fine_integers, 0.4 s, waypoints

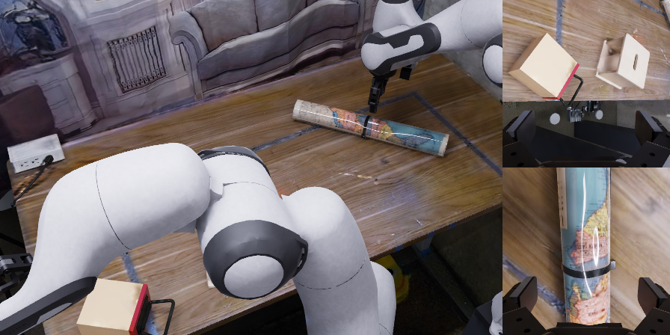R 660 -289 140, 3 -4 -100, -65 76 -5, 83. L 299 694 366, 29 -62 -73, 0 -76 64, 83. Camera -324 591 1178, 62 -31 -72, -44 -90 0
66033,-28915,13994,-10911,29343,-745,8251,29872,69410,36586,24194,1377,3602,8281

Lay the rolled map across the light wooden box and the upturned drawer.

64901,-30967,5330,-11513,29285,-64,8251,29865,69413,36587,24190,1381,3609,8277
